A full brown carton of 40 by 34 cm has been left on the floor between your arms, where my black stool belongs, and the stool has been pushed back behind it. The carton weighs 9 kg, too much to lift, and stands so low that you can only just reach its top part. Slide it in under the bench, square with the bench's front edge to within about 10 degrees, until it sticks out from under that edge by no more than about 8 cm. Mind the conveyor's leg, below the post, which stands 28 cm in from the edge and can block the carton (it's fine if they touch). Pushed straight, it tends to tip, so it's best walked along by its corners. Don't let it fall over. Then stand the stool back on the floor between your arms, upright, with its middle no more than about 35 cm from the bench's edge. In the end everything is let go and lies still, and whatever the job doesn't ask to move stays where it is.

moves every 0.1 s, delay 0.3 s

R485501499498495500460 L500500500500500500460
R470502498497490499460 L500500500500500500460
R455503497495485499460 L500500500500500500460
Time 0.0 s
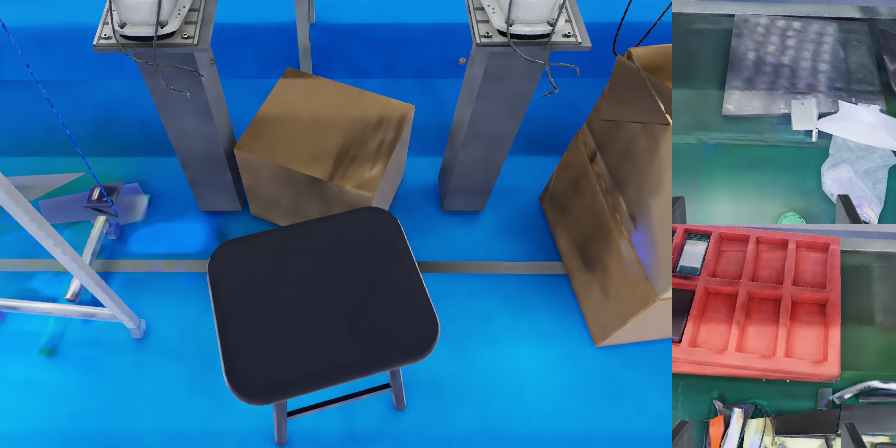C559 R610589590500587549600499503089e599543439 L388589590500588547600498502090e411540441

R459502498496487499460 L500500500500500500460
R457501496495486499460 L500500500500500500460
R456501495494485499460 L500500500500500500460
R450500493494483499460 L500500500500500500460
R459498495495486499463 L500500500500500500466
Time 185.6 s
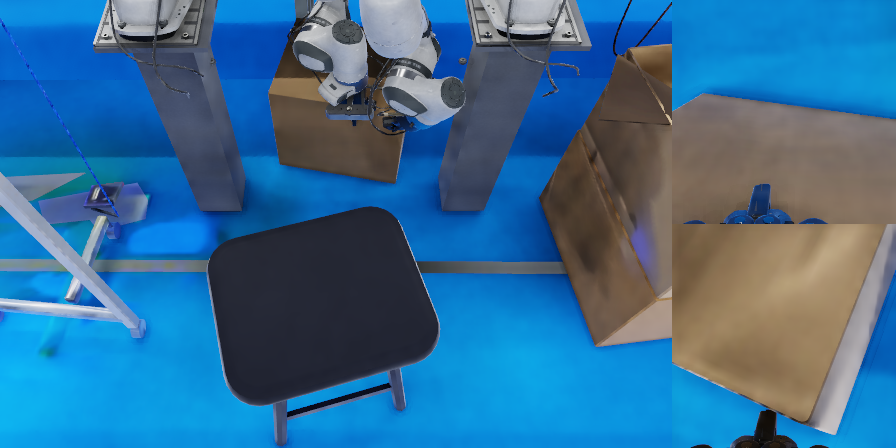C559 R539791502473584547596520520000e535625457 L512792508507599513401506508000e478625490

R500500500500500500500 L500500500500500500500
R500500500 L500500500500500500500
R496504497 L496504498
R496503498 L497503500
R497503499 L498502498
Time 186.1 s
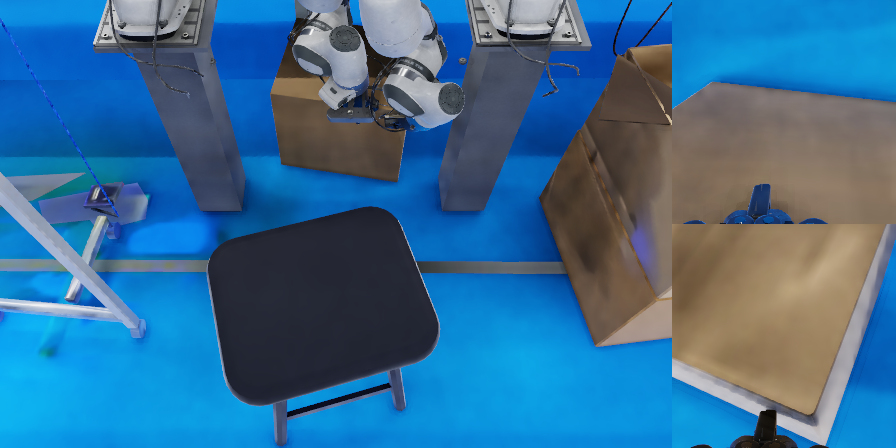C559 R541790503476582552597515521000e535624457 L514791508511598519401509510000e476626482

R499502500 L499501498
hold
hold
hold
R499503501505506501500 L502500497498500497500
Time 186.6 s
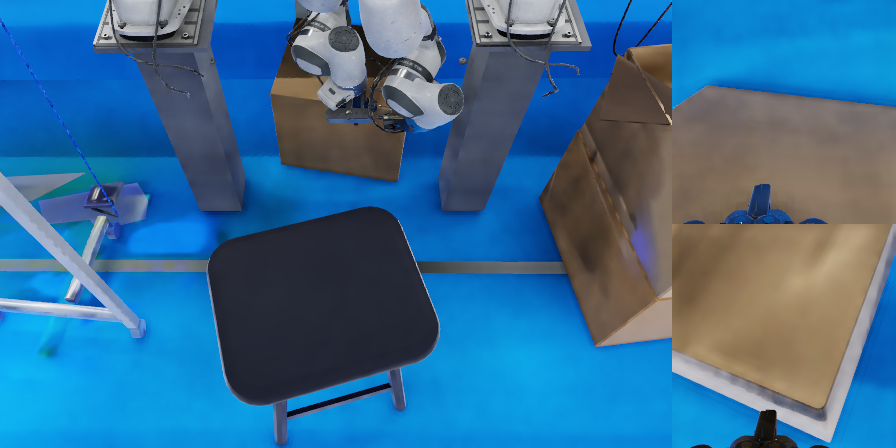C559 R540791502476583551597516521000e535625457 L513792508510598518401509509000e476627484

R497505501509512503500 L503500493496500495500
R497507501512515503500 L503501495495500494500
R497509501513514503500 L502501497494500494500
R502506508510510502500 L502500507496500496500
R507502516507506500500 L503499514497500498500
R510498520504503499500 L505497518
R511494521504501499500 L506496518
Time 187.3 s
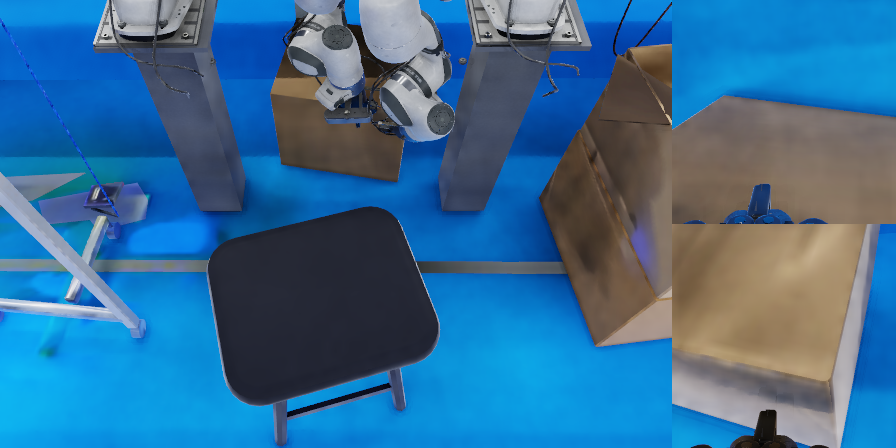C559 R539793502480577561598519508000e535627458 L514792506517598514402515510000e476628485

R509491519503500500500e494496507 L507495519
R512488523503500500500e493495506 L508493524
R514486527504501500500 L509492528
R516484531505502500500 L511490533
R518482535506502500500 L513489537503499498500
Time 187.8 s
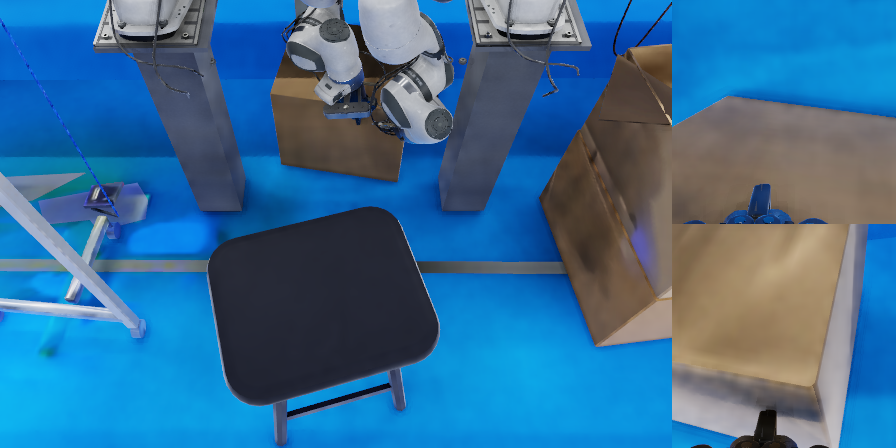C559 R540794504482576562598519506000e535629460 L515792508518598510402517510000e477628490

R520480538506502500500 L515488540503498498500
R520478541507502500500 L519487542504498496500
R521476543508503500500 L522485544504498494500
R521474545509503500500e491491506 L524484544504498493500
R522473546510503499500e490490507 L526483545505498492500
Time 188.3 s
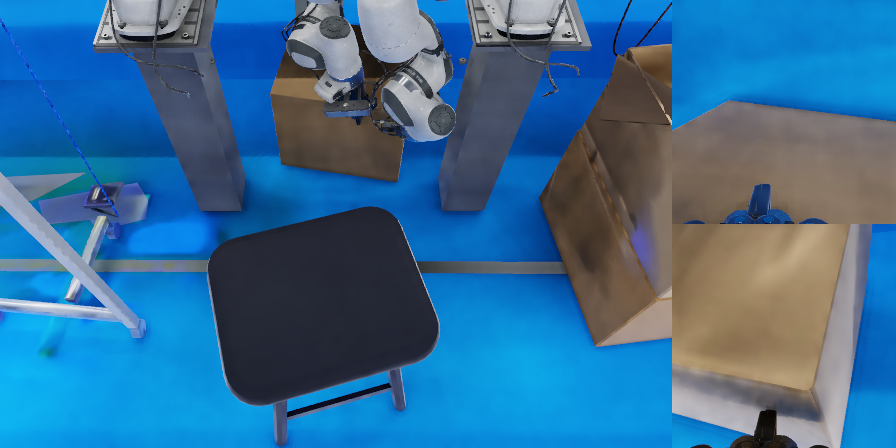C559 R540794504480577560598520506000e535629460 L515792508518598508402517510000e477628493

R523472547511503499500 L525483546506497493500
R523471549511503498500 L525483547507497493500e503495512
R524470550511503498500 L525482549507497494500e504494511
R524470550511503497500 L524482549507497494500
R524470551511503497500 L522481550507497495500
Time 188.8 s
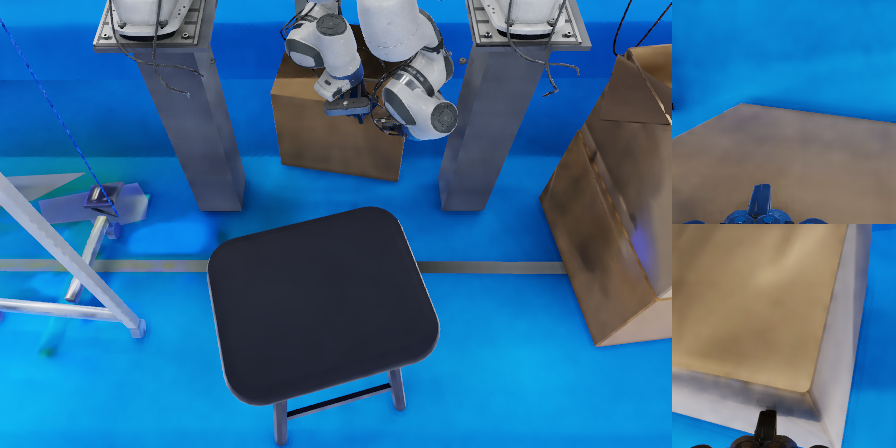C559 R541793504480577560598521506000e534628460 L517791508523597506403522510000e477629494

R525469551511503497500 L523481550507497495500
R525469552511503496500e486488513 L522480551508497495500
R525469552512503496500e486488514 L522480551508497495500
R525469553512503496500 L522479552508497495500
R525469553512502496500 L522479552509497495500
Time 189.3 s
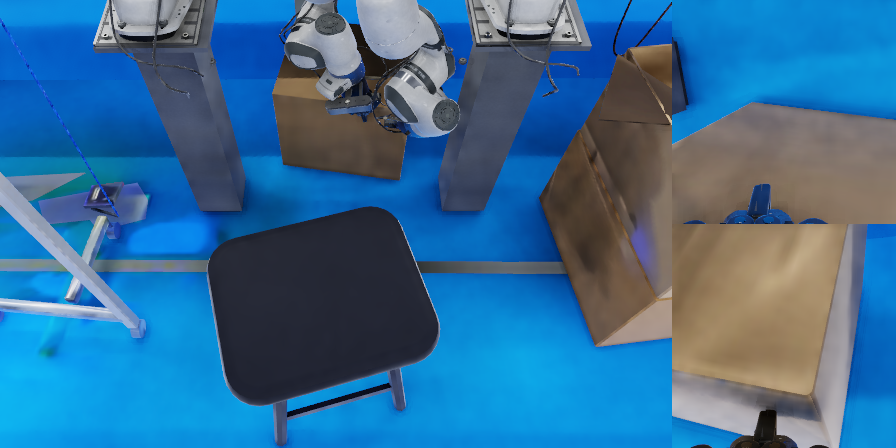C559 R542791506480577561598520507000e533627461 L520790509526596506404526510000e477629494

R524469552512502495500 L521479552509497495500
R523469552512501495500 L520479552509497495500e505491507
R523469552512501495500 L520479552509497495500e505491507
R523469552512501495500 L519479552509497496500
R521469551511501496500 L517479551509496496500
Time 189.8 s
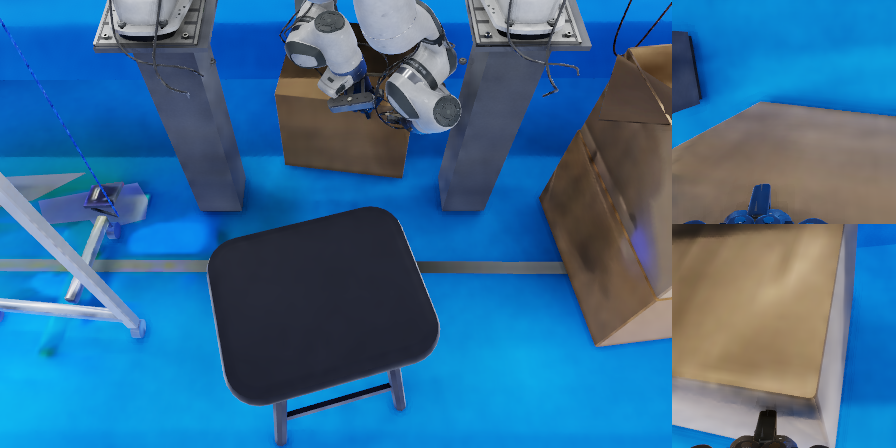C559 R545789508483577562598518506000e532625462 L522788510530595507405529510000e477629494

R521469551511502496500e487488514 L517479551508496496500
R516475540509501497500e488490512 L512483540507497498500e505490507
R512479530508501498500 L508487531505497499500
R509482525507500499500 L505490526504497500500
R508484520506499499500 L503491520503497501500
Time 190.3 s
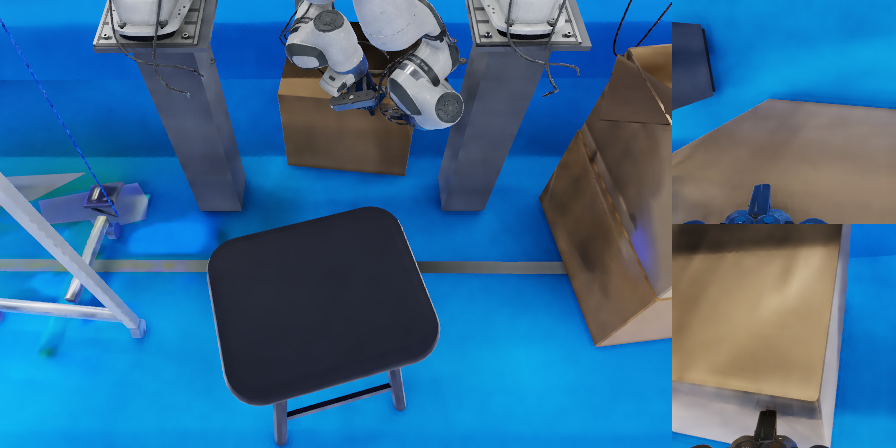C559 R547788510484576563599515506000e531624463 L525786512533594508406532511000e477629494

R506486516505499499500 L502493516502498501500
R505488513504499500500 L501494512502498501500
R504489510504499500500 L500495510502498501500
R503490508503499500500 L499496507501498502500
R503491507503499500500 L499496506
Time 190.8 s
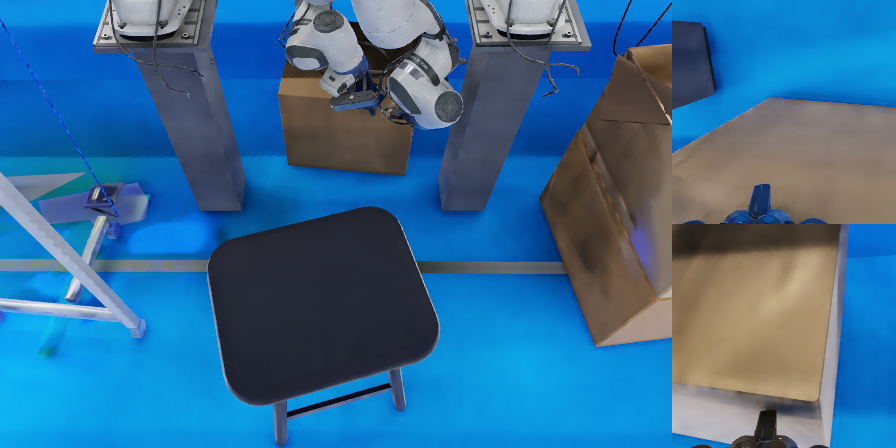C559 R547787510485576563599515506000e530624464 L525786512534594509406533511000e477629494

R502492504 L498497503
R501493502 L497498500
R501494500502499501500 L497499498500499502500
R501494500 L497499498e503494502
R501494500 L497498500
R500494501 L497498502
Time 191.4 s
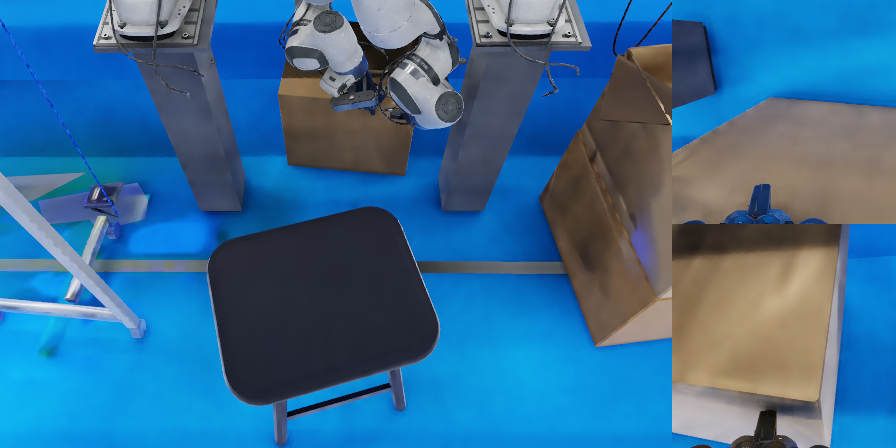C559 R547787510484576563599515506000e530624464 L525786512534594509406533510000e477629494

R500494501 L498498503
R501494501 L498497503
R501495501 L498497502
R501495501 L498497501
R499496501 L498498500
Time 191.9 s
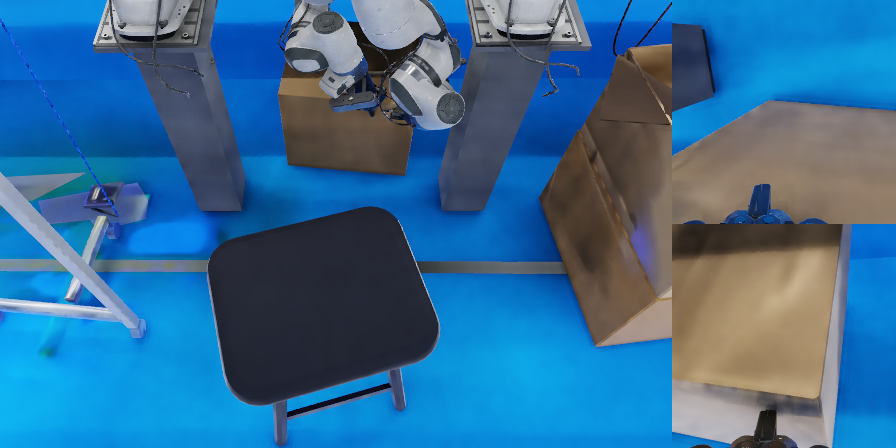C559 R547787510483576563598516507000e530624464 L525786511533594509406532511000e477629495

R498496500 L498498500
R498497500 L498499500
R499498500
hold
hold
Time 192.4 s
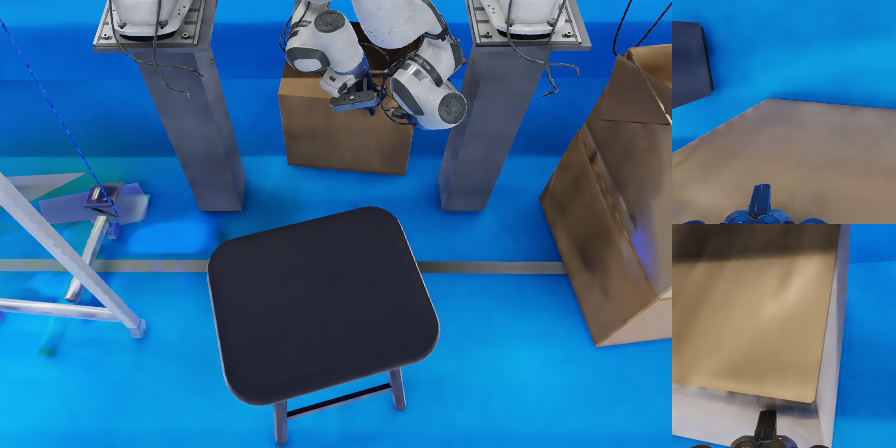C559 R548786510483575564598516507000e529623464 L525786511532594509406531510000e478628495

hold
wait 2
R499507499502500499500 L496507498501497506500
R497512498503501498500 L492513497502494511500
R495518499504502499500 L489519497503493514500
R494524500505504499500 L490521497503493513500
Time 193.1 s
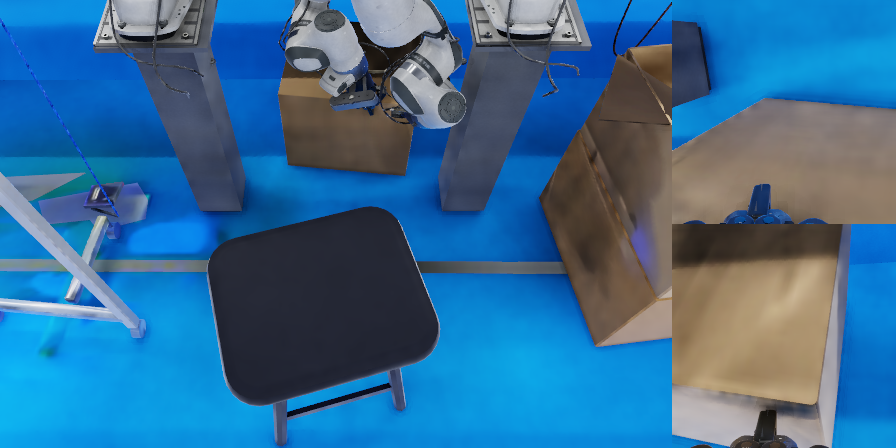C559 R548785510483575564599516507000e529623464 L524786512531595510405530510000e478627495

R499522507504503499500 L495514503502495508500
R505518513502503499500 L500508511502497504500
R509513515 L503503517
R509508516 L505500521
R510506519 L506499522
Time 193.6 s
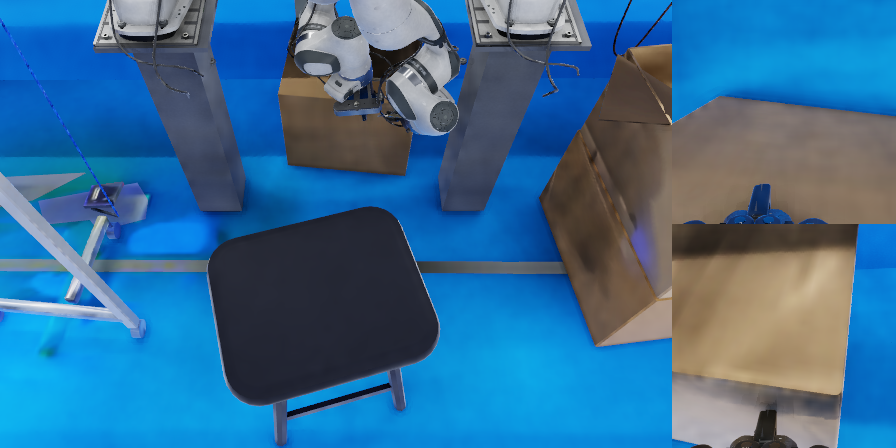C559 R545788510485573567599514507000e529625466 L519791511515598513401514503000e478626492

R512505523 L506497525
R514503526 L507495529
R515502530502503500500 L508494534
R517501533502503500500 L509492538502500498500
R518499536503503500500 L510491541502500497500
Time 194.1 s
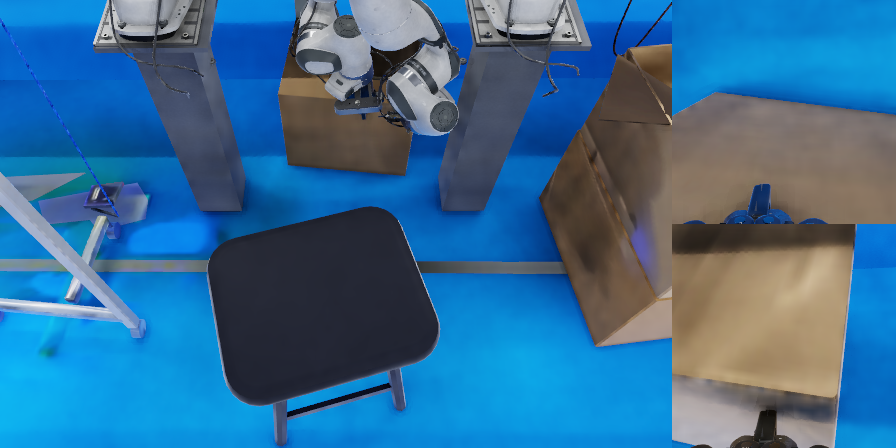C559 R545789510485573566599514508000e529626467 L519791512513598513401513502000e478626494

R519498539504504500500 L511490544503500496500
R520496541505504500500e499508509 L513489546504500495500
R521495544506504500500e499508510 L515488547504500493500
R521494546507504500500 L518487549505499492500
R522492547508505500500 L520486549505499491500
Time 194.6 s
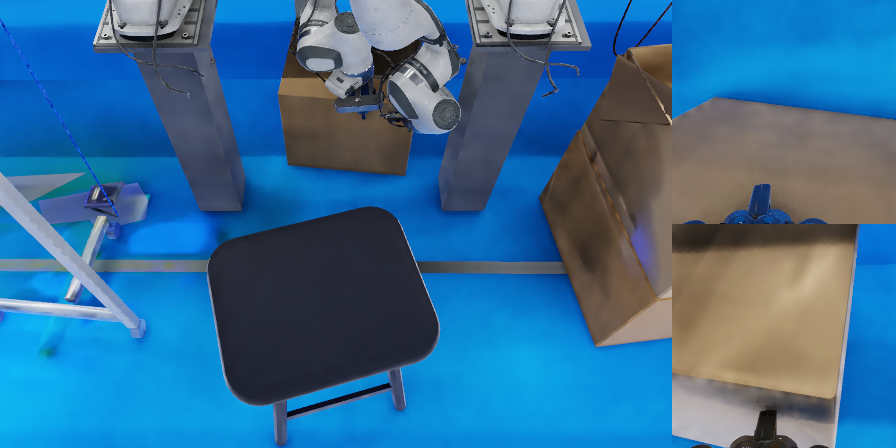C559 R545789510484574565599514509000e529626467 L519791512513599510401513502000e479625497

R522491549509505499500 L523486549505499490500
R523489550509505499500 L525485550505500489500
R524488552510505498500 L526485551505500488500
R525487553510505498500 L527484551505500488500
R500500500500500500500 L500500500500500500500
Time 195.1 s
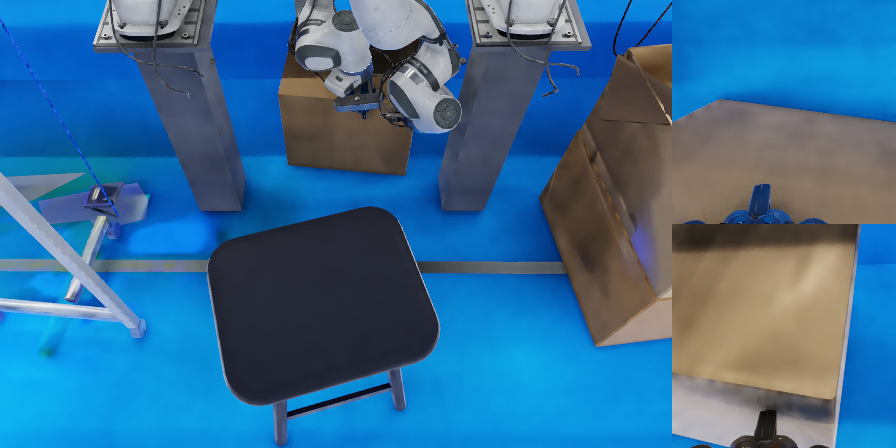C559 R546789510483574565599514509000e529626467 L519790513515598509401515501000e479625499

L500500500
R498503497 L495503499
R498503497 L497503499
R498503497 L498502499
R498503498 L499502500
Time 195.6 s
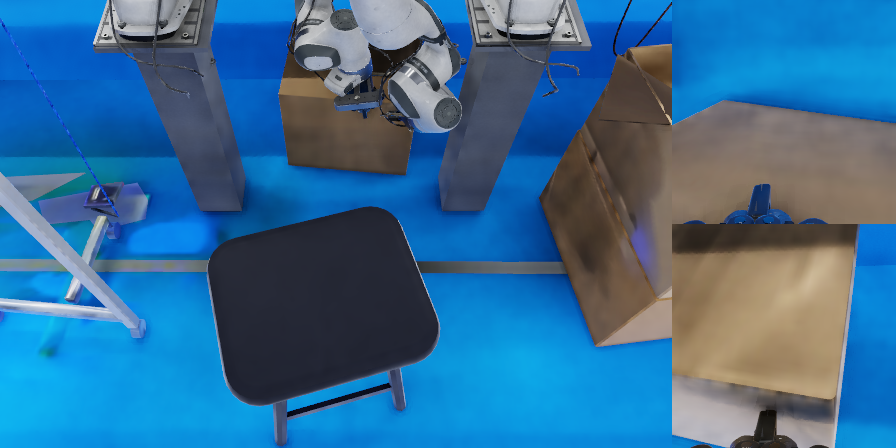C559 R546789511483574565599514509000e529626467 L519790513516598508401516501000e479625499

R498503498
R499503499
R500503499
R501503500
R502502501
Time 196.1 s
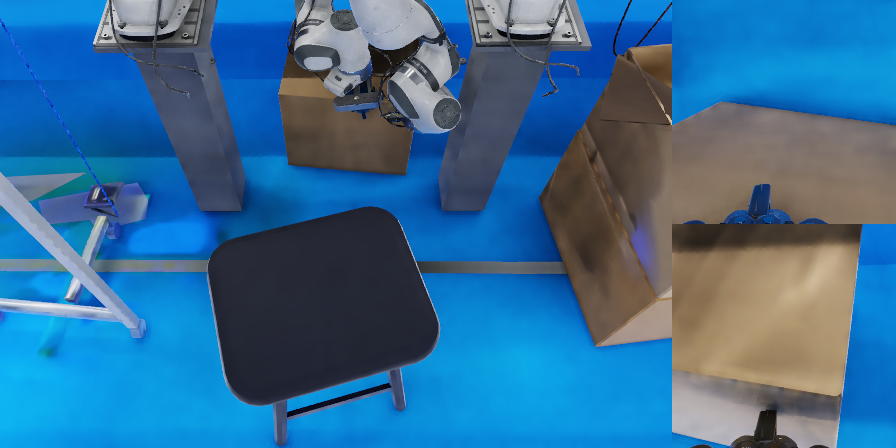C559 R545789510483574565599514510000e529626467 L519790512516598508401516501000e479625499

R502502501
R502502502
R502502501
R501502501
hold
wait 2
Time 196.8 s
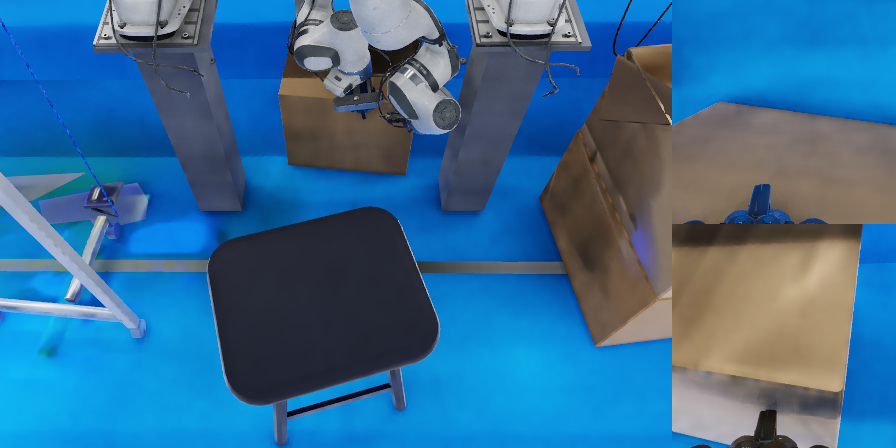C559 R545790510483574565599514510000e529626467 L519791512515598508401515501000e479625499

hold
hold
hold
hold
hold
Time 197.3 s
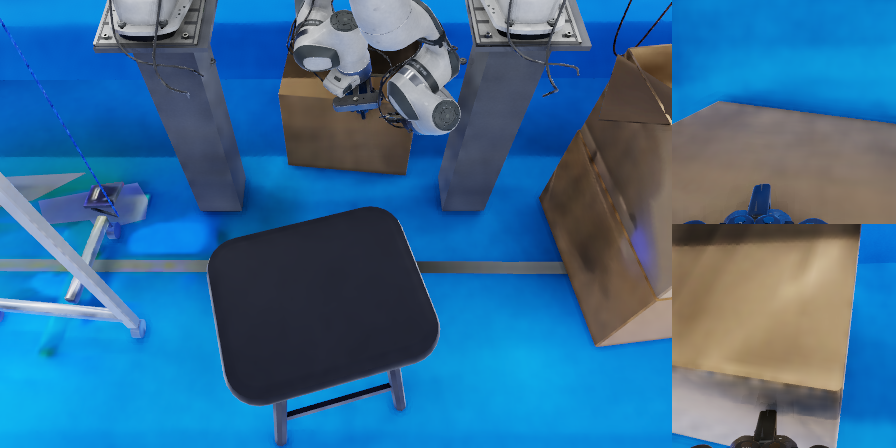C559 R545790510483574565599514509000e529627467 L518791512515598509401515502000e479626499

hold
hold
hold
hold
R503500499502500499500 L500502498502501500500
R505502498504500497500 L501505496503501501500
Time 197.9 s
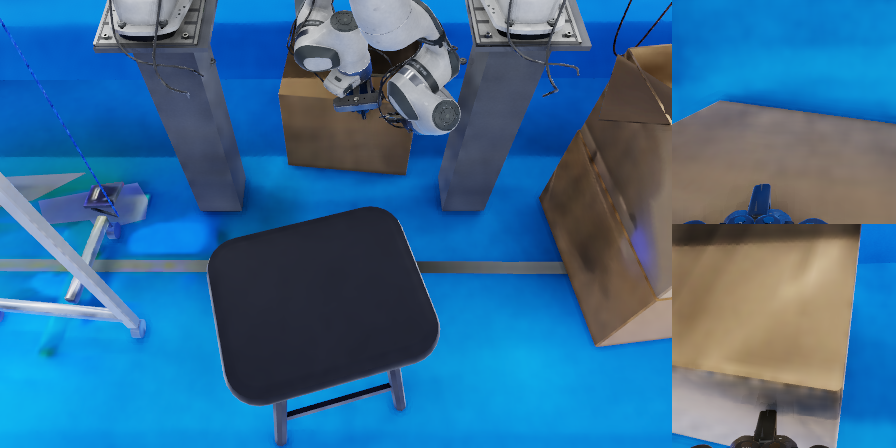C559 R545790510483574565599514509000e529627467 L519791512516598509401516501000e479626498

R507503498505500496500 L502508496504502502500
R508506498504499496500 L503510496505502503500
R508505506503499498500 L503506505503501502500
R507503514 L503502513
R507499519 L501498520
R506497521 L499495524
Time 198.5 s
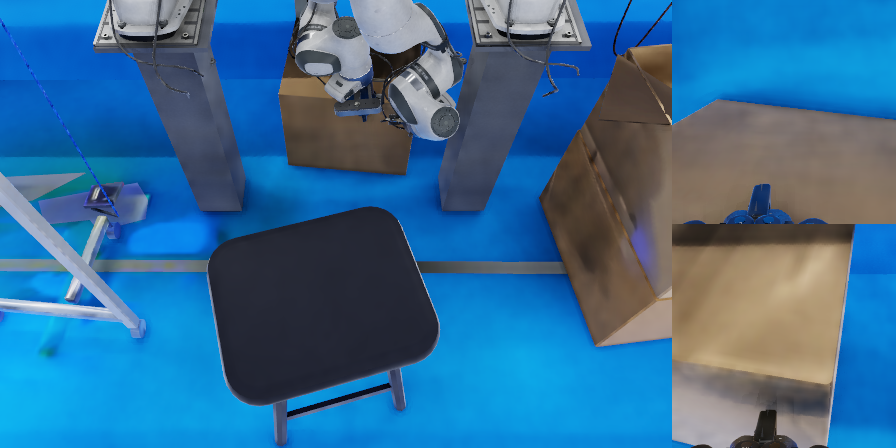C559 R547790510486572568599510510000e530627467 L519792511515598512401514503000e478628494

R508494527 L500492525
R510492533 L501489531
R512489537 L503487535500500499500
R514487542502501500500 L506484540501500497500
R515485546504502499500 L510482542501500494500
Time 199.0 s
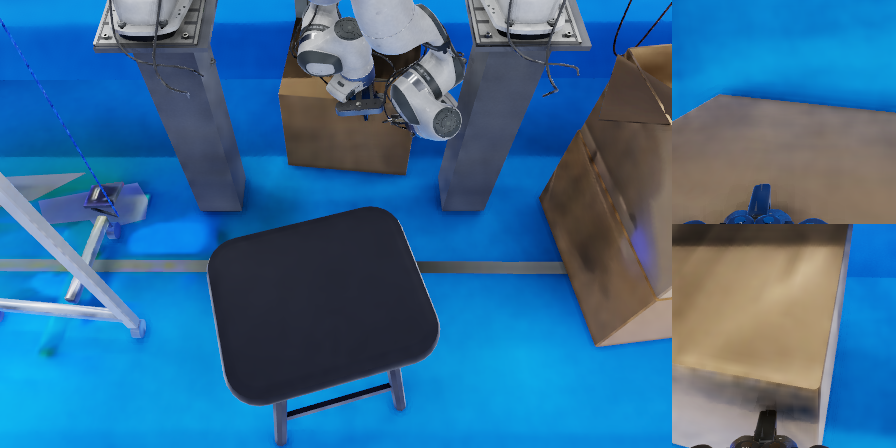C559 R548790510486572568599509511000e530628467 L520793513515598513401514504000e477628494

R516484549506502499500 L515480544502500492500
R516482550507502499500 L518479544503500490500
R517481551508502499500 L521479545503500489500
R517480552508502498500 L523479546504500489500
R500500500500500500500 L500500500500500500500
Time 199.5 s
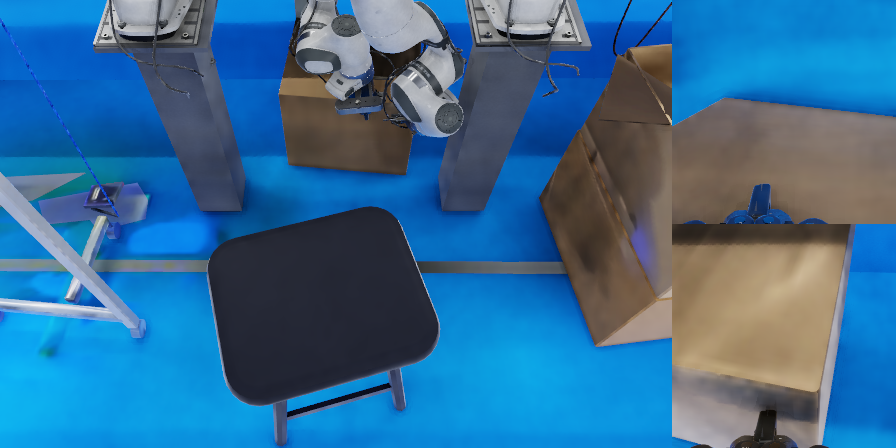C559 R549790511485573567599509512000e530628467 L521792513518598511402517503000e478628496

L500500500
R498504498 L494503499
R498504498 L495503499
R498504498 L495503499
R499503498 L496502500
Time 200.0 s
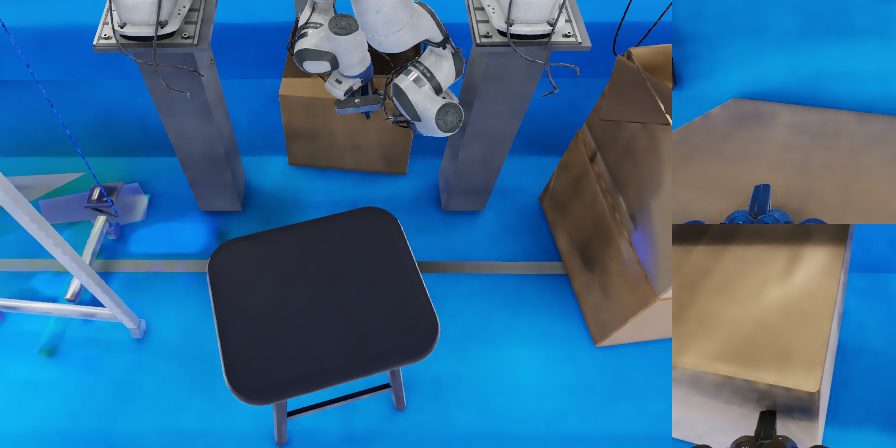C559 R549790511485573567599509512000e530628467 L522791513520597511402520504000e478628496

R500502499 L497501500
R500502499
hold
hold
hold
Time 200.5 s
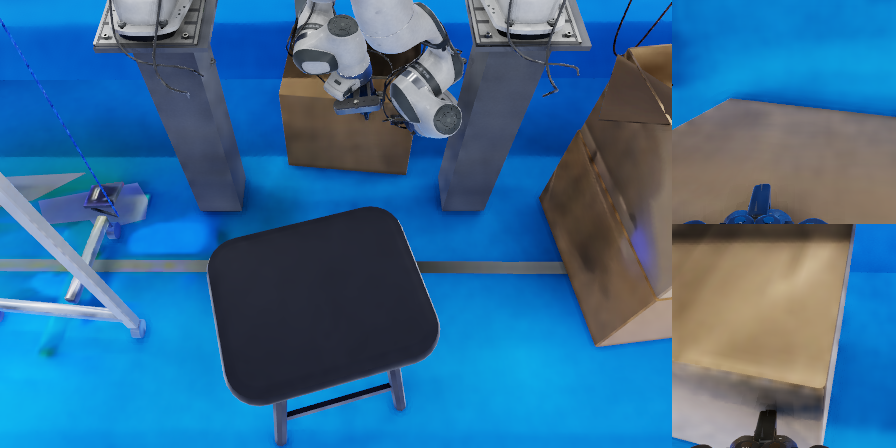C559 R548791510485573567599509512000e530628467 L521792513520597511402519504000e477629496

hold
hold
hold
hold
hold
hold
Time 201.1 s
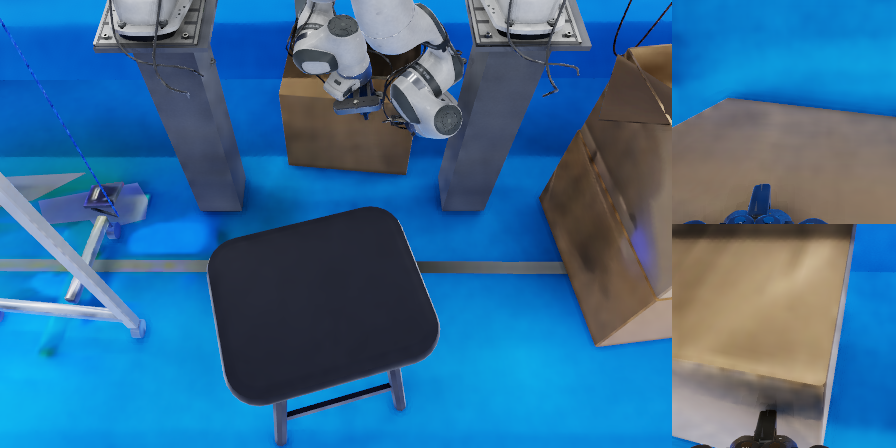C559 R548791510485573567599509512000e530629467 L520792513519598511402519504000e477629496

hold
R499500501498500501500 L499500498500500502500
R498500501497500502500 L498500496500500504500
R497499502497500503500 L498500496500501506500
R496499502496500503500 L499500497501501506500
R498497508497500503500 L501497504501501504500
R500496514497499502500 L502495511
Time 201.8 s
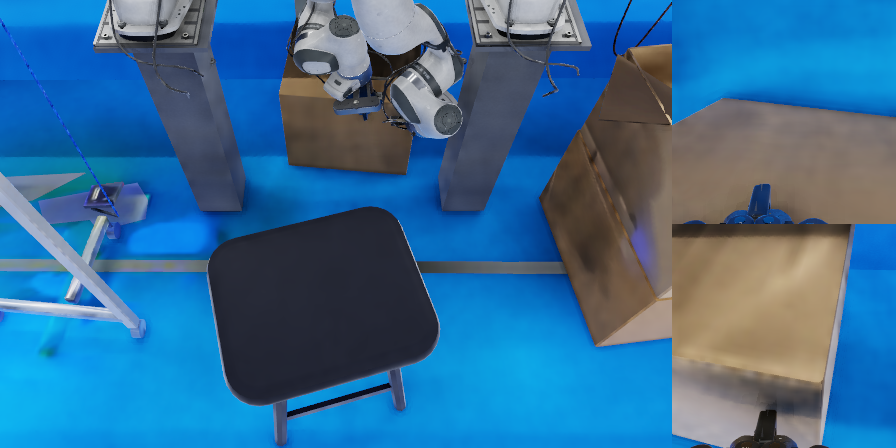C559 R548792510485573566599509512000e531629467 L520793513517598511401517503000e477628496

R503493518 L502493517
R505491521 L501492520
R506488526 L501491524
R508486531 L502489528
R509484536 L503488533
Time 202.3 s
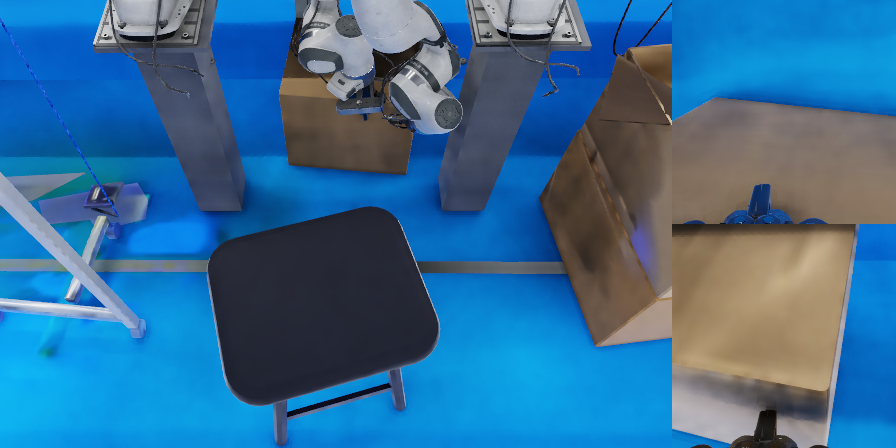C559 R547792511484576563599511512000e530629467 L520793513513598512401513503000e478628496

R511483541503501500500e491493512 L503486538
R512481545504502500500e490493514 L505484542
R513480550505502500500 L506483546502501499500
R515479553505503499500 L508481549502501497500
R516478556506503499500 L511480552502500495500
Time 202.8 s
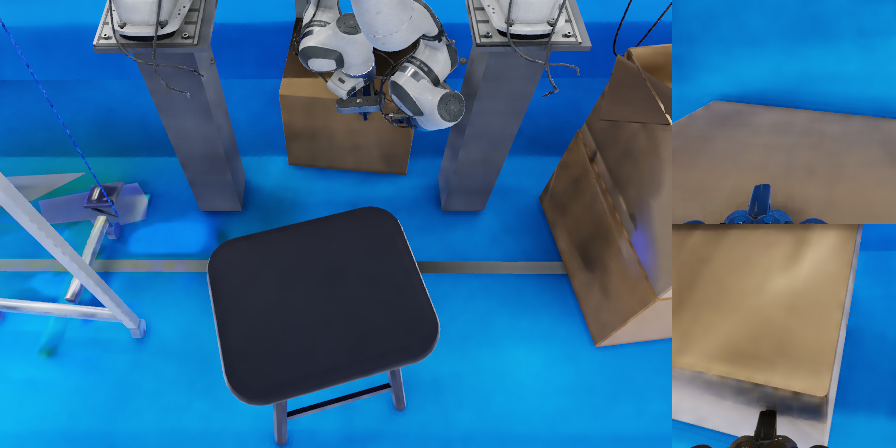C559 R547792511482578560598512513000e530628467 L520793513513599510401513503000e478627498

R518478556506504498500 L515479552503499493500
R500500500500500500500 L500500500500500500500
L500500500
R495502498
R495502498
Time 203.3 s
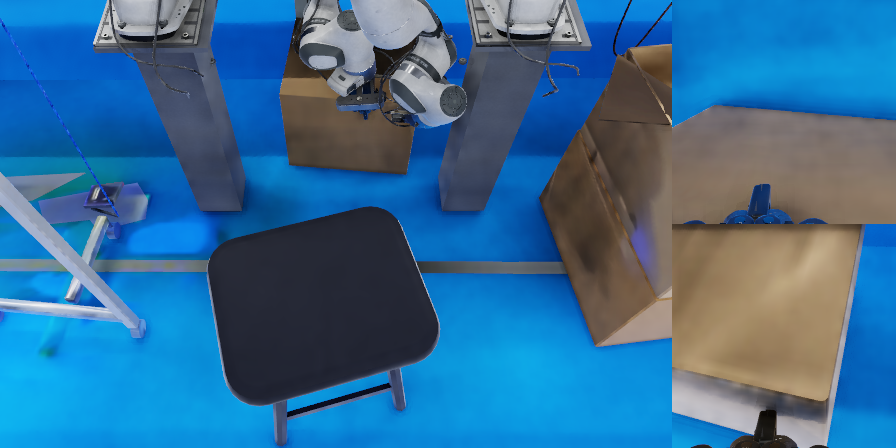C559 R548792511482580558598512514000e530627467 L520792513513599508401513504000e478626501

R496501498
Re500501501
Re500501501
hold
hold
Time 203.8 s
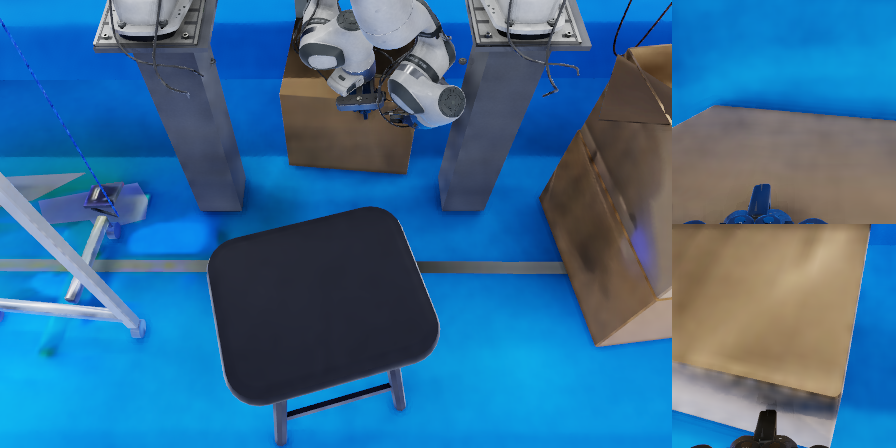C559 R547792510481580558598513514000e530627467 L520792513513599508401512504000e478626501

hold
R498501500500500501500 L499499498502502498500
R496501499500501502500 L497498496504503496500
R494501500500502503500 L495497497505504494500
R493500501500502504500 L494496499506505493500
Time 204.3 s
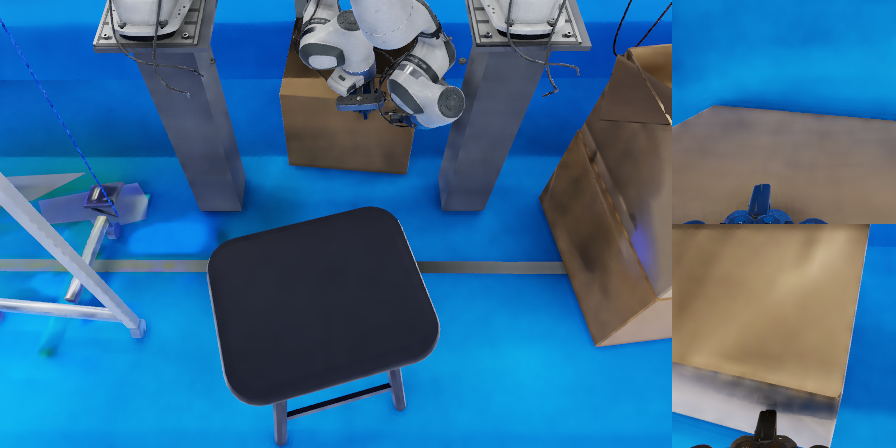C559 R547792511482579558598513514000e530627467 L520792513513599508401512504000e478627500

R496498508500502503500 L495496507504504494500
R499497514500502503500 L497495516503503495500
R501494518500502503500 L500493521501501496500
R502492519 L502492523501500497500
R505488524e491493512 L503490527
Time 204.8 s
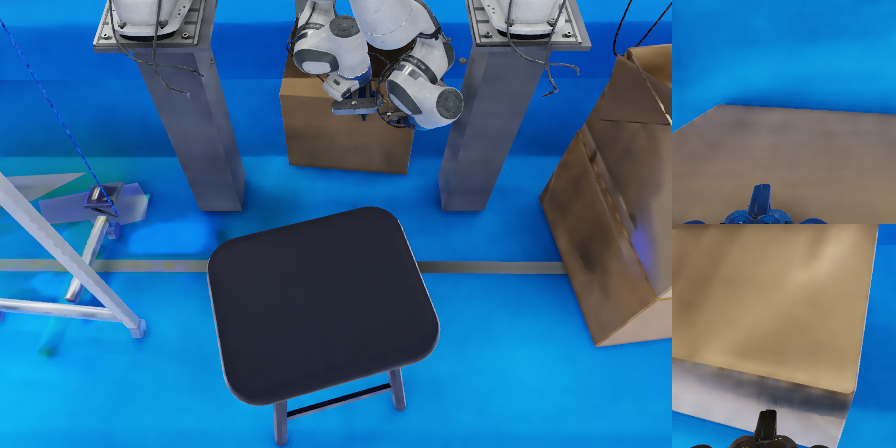C559 R545792510481579558598514514000e530627467 L519792512517598511402516508000e478627495

R507484532e489491514 L505487536
R509479540 L509483545500500496500
R511475548502502500500 L513480553499499494500
R515471554507503498500 L522476555500499490500
R519468560511503495500 L531474557502498485500
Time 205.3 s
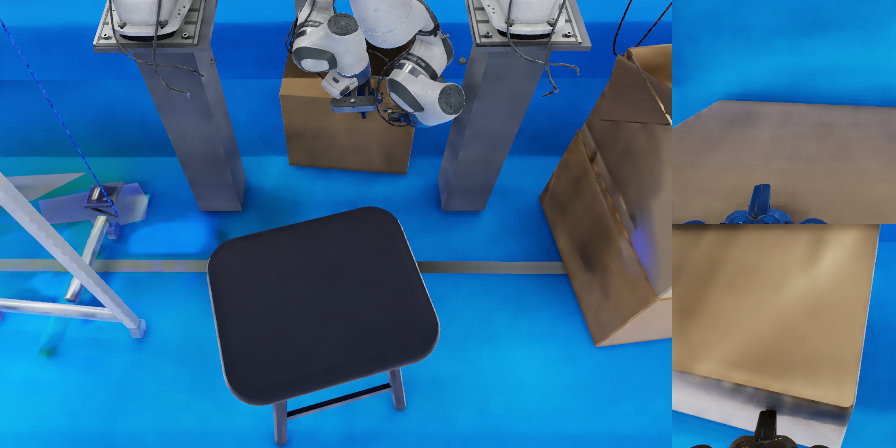C559 R545792511479580556598516514000e529627468 L519791514517598511402516510000e478627497

R521466565515503493500e487487516 L533473560505499485500
R522465567517503492500e487488517 L532474561508499486500
R518468561515503494500 L525478557508499490500
R516468561516503494500 L523480557509499491500
R516467561516503494500 L521482556509500491500
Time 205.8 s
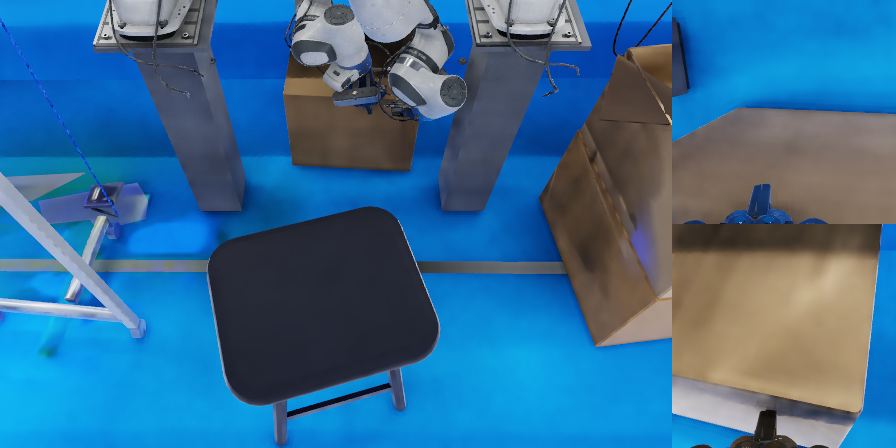C559 R548790515481580557598512515000e528626469 L524789516525597507403525508000e478627503

R516467562517503494500 L521482556510500491500
R500500500500500500500 L500500500500500500500
R500500500500500500500 L500500500
hold
hold
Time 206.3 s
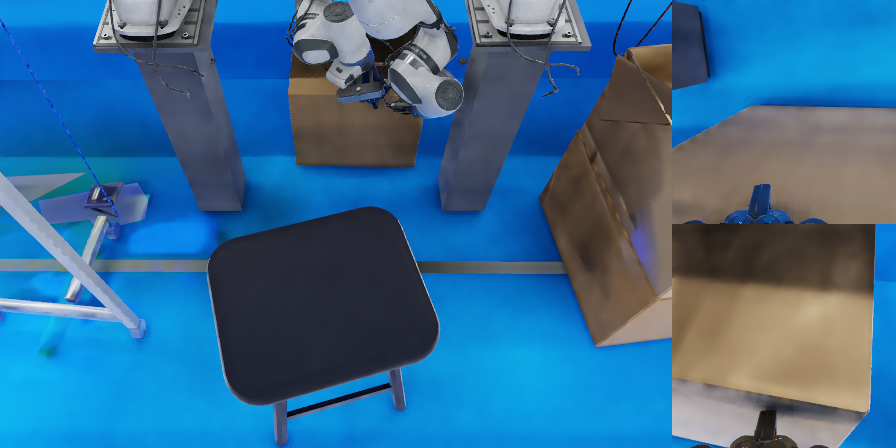C559 R550787518487577563599504516000e527625470 L527786518530595508405529507000e478627503

R494503499501500504500 L490504498501497505500
R489506499502499507500 L481508496502495510500
R485509499503499509500 L473511496503493512500
R484511500503499510500 L471511497503493513500
R490507507502500508500 L479504505503495509500
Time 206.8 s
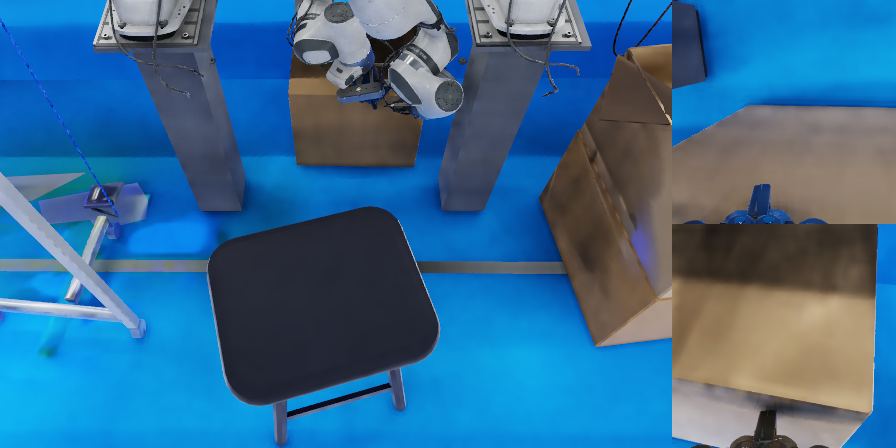C559 R549787518486576564599505516000e527625470 L526787518527596509404527506000e478627502

R495503513501501506500 L488498514502497505500
R499498515501501504500 L495493520502498502500
R499495518 L497490522
R501490526e495497507 L497487526
R502486534e493494509 L498483535
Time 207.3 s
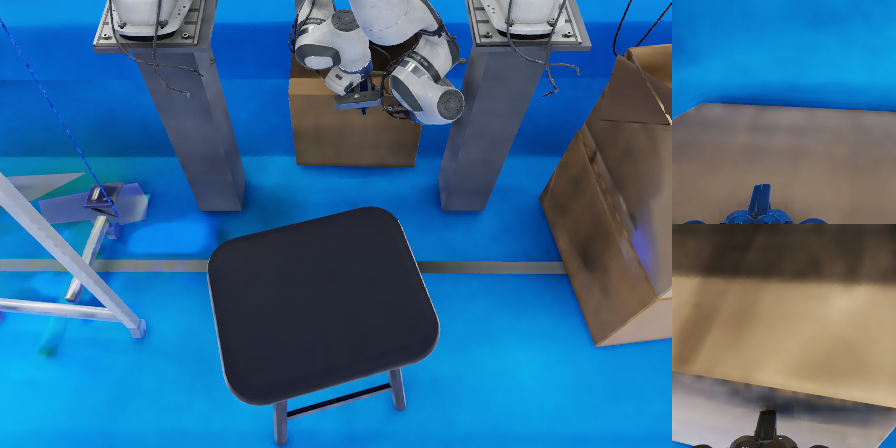C559 R546789519480573565598511517000e528628470 L519791518515598513401515501000e478627498

R505482542501500501500 L501478544501499499500
R507478550 L503475553501498498500
R512476557506502497500 L512473558503498492500
R517473564510503493500 L520472562506498487500
R520471570515503491500 L524473566509499485500
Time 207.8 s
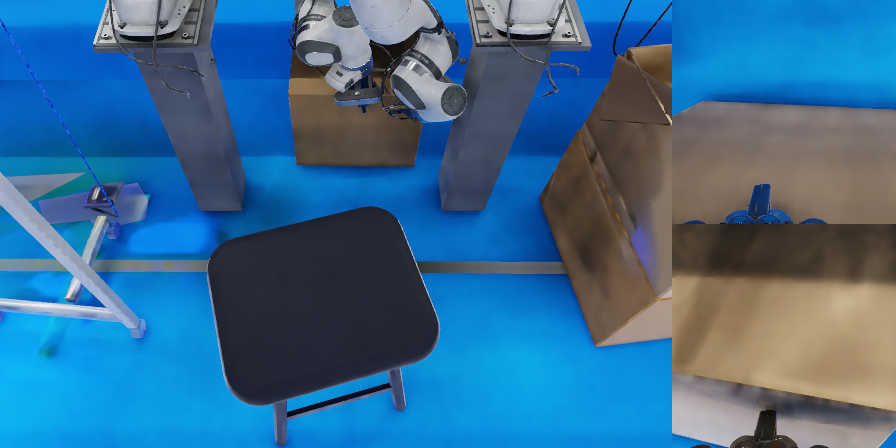C559 R546789518478575563597513519000e528627471 L519790518514598511401514501000e479626500

R517472567515503493500e489495521 L519476563510499488500
R500500500500500500500 L500500500500500500500
R500500500
L496501497
L497501497
